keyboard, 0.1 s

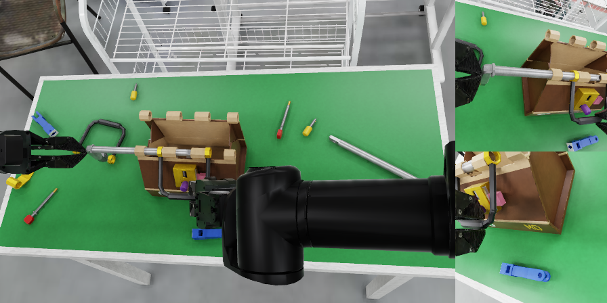R -190 758 257, -48 80 35, -4 38 -92, 11. L -425 738 359, 53 79 30, -6 39 -92, 0. Camera 915, -15 90 41, 99 16 0

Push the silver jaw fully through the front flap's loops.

R> d1 w2 x11 L> d1
